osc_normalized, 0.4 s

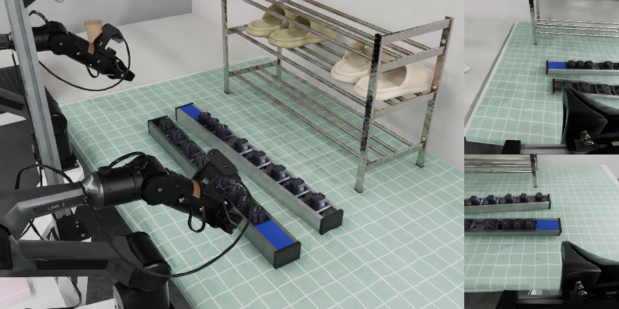R 184 -299 149, 72 0 -69, 0 -100 1, 0. L 221 306 194, 76 7 -65, 7 -100 -2, 0. Camera -214 -938 777, 44 72 -54, 85 -52 0

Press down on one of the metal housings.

[0.102, 0.016, 0.010, 0.015, 0.232, 0.003, 1.00, 0.209, -0.159, 0.033, -0.068, 0.193, -0.036, 1.00]
